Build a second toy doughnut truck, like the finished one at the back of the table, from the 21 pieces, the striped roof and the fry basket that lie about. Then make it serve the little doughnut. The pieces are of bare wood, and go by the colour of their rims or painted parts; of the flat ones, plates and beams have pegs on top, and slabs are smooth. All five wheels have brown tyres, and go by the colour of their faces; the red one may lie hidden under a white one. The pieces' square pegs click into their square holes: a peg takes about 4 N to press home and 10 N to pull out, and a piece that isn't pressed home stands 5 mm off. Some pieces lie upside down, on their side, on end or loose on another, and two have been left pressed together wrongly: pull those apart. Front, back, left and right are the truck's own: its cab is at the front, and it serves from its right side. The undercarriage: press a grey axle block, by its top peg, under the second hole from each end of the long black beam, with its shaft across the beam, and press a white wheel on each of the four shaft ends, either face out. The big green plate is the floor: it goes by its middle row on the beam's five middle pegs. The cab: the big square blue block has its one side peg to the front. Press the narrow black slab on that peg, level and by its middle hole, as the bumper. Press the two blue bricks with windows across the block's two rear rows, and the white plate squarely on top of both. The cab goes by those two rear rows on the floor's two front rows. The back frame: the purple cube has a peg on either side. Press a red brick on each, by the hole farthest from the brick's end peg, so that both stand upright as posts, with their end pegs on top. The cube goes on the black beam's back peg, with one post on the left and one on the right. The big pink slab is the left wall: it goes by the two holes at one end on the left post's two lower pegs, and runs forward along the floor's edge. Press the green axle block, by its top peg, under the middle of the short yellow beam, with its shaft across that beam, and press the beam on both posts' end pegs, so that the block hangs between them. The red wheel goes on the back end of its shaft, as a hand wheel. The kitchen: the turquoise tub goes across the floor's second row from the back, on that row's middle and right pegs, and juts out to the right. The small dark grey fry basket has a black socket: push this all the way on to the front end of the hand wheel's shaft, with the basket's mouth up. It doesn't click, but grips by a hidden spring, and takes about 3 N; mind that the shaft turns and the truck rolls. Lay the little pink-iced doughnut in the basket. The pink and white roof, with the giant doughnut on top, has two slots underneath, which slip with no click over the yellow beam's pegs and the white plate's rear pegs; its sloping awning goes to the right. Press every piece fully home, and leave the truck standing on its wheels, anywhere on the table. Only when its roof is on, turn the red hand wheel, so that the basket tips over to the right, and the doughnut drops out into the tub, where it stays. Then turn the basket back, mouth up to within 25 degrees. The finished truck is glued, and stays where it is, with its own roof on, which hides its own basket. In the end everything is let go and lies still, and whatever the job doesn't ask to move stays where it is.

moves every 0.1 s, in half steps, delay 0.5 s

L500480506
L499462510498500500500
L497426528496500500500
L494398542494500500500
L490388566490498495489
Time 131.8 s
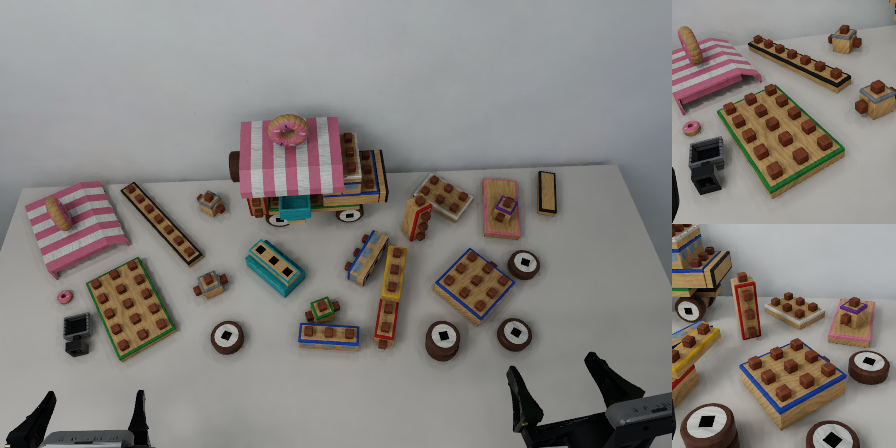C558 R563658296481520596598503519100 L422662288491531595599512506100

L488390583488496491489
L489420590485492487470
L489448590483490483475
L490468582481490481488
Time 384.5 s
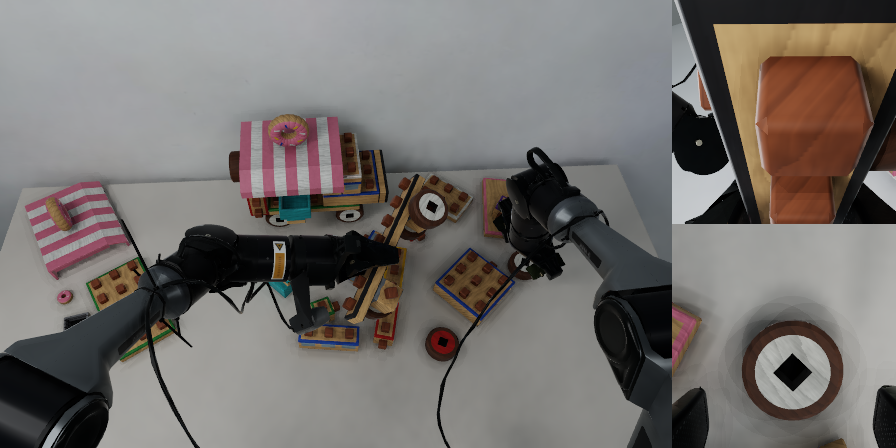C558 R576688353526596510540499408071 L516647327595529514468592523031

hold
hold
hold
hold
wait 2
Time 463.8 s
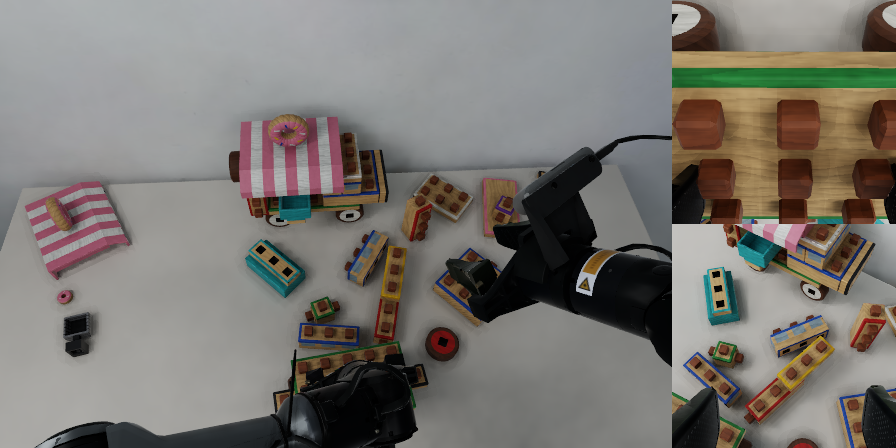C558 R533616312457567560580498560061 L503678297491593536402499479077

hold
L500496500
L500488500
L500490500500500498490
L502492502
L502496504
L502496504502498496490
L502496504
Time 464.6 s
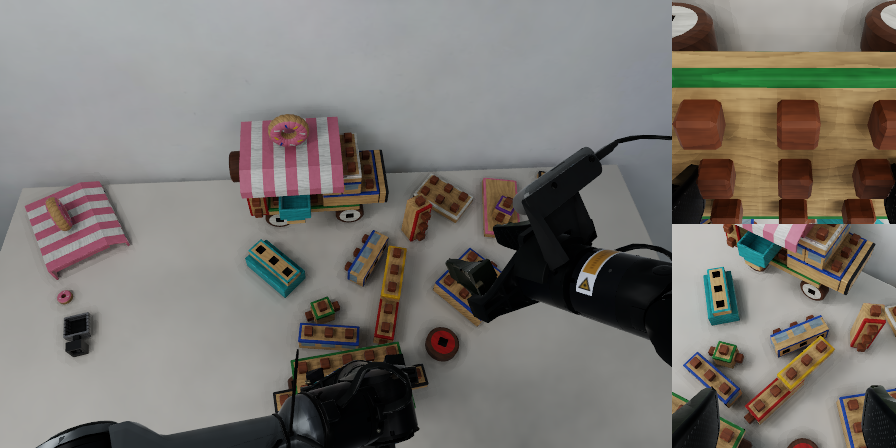C558 R533616312457567560580498560061 L502678297490593535402498479077

L504496504
L502496504
L502496504
L502496504
L502496504
L502496504
L502498504
L502498502
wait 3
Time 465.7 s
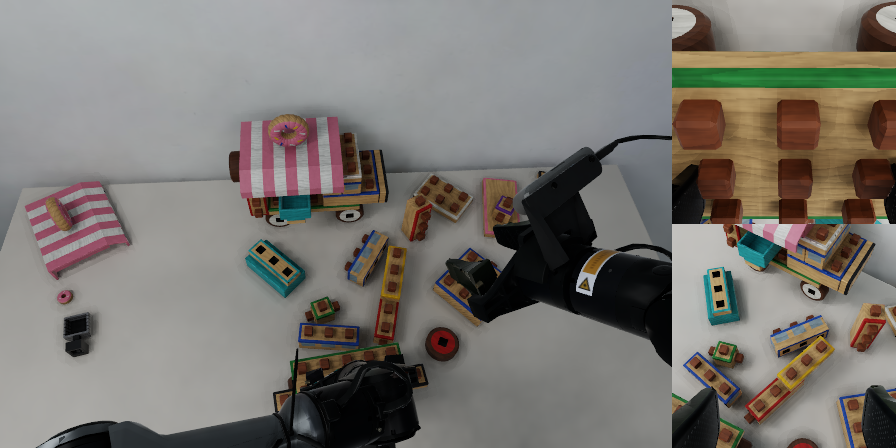C558 R533616312457567560580498560061 L502678296490593535402497479077

hold
L500496502
hold
hold
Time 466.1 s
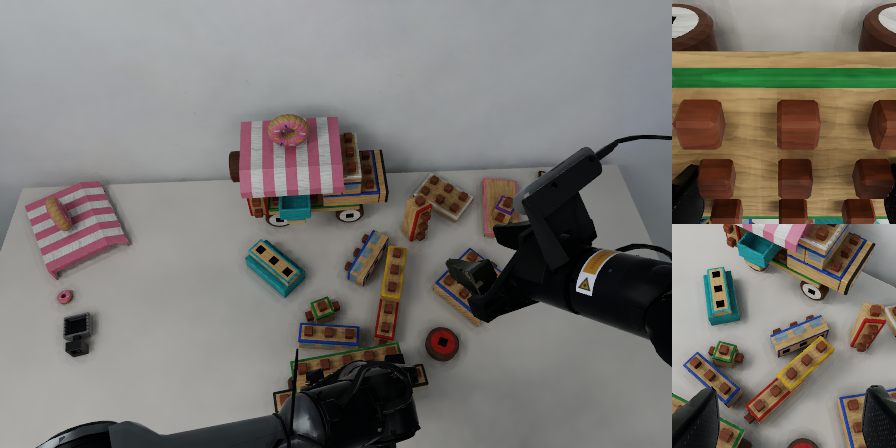C558 R533616312457567560580498560061 L503678296490593535402498478077

hold
hold
L502498504502502498490
L502498504504502496490
L502498504
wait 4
L500504500
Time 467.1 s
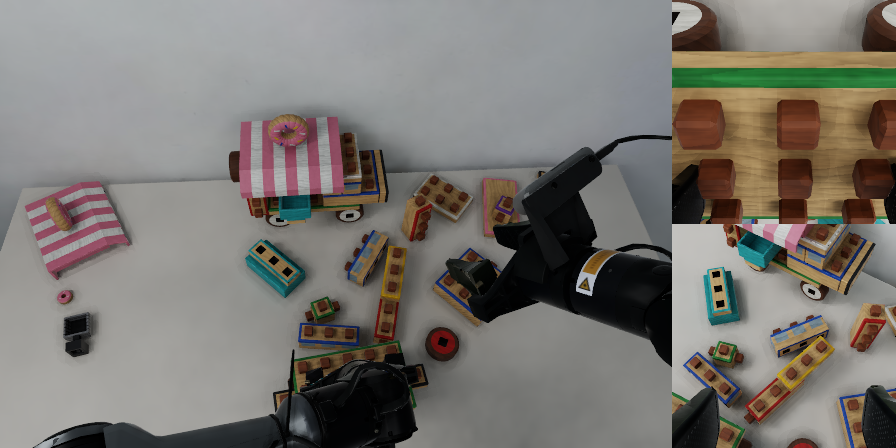C558 R533616312457567560580498560061 L503677297492593536402500479077

L498504500
L498506500500500502490
L500506500
L500506500
L500508500498500502490
L500510500
L498512498
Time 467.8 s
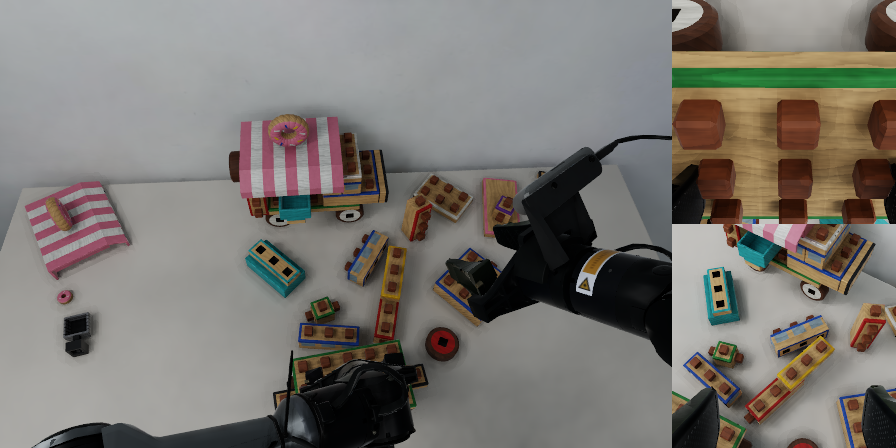C558 R533616312457567560580498560061 L503678297493593537402500479077

L498512498498500504490
L498514498
L498514498498500506490
L500516498
L500516498498500506490
L500516500
L500514500
L500500500500500500490
hold
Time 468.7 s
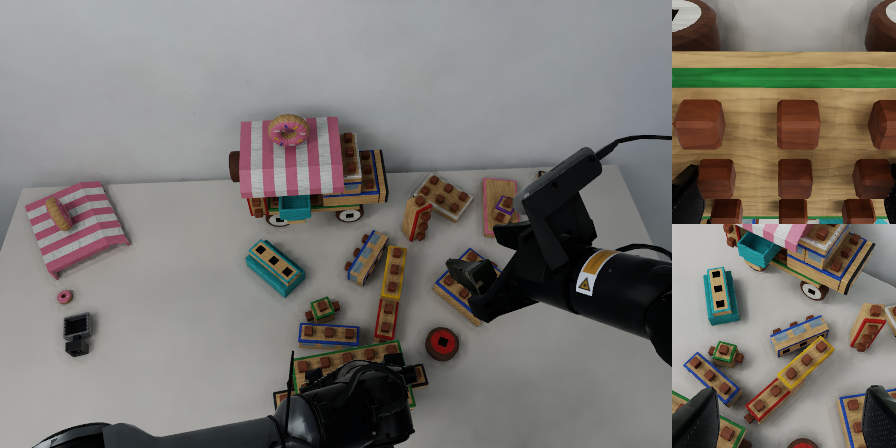C558 R533616312457567560580498560061 L503678297492593537402500479077

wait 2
L500504500
L500506500498498500490
L500508498
L500510498
L496518496
L494524492496498504490
L481546483491498510490
L473558477487498515490
L471558476487496515490
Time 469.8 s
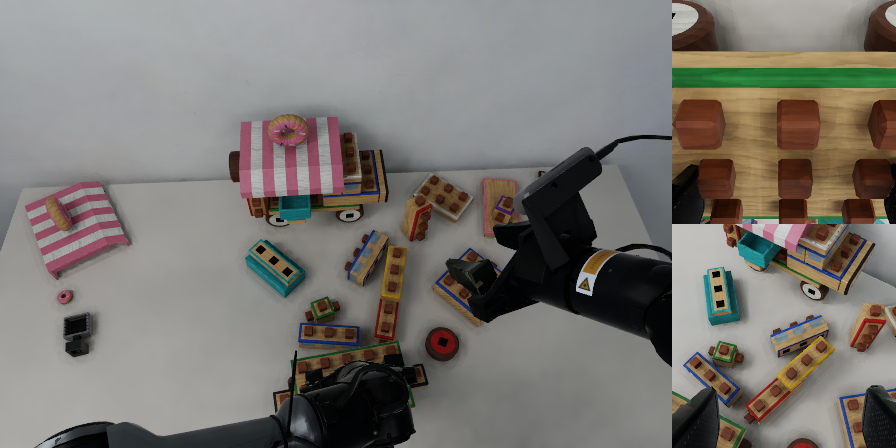C558 R533616312457567560580498560061 L503679297492593536402500479077

L462568470485496519490
L458576466483496523490
L454582463481496525490
L452584463481496525490
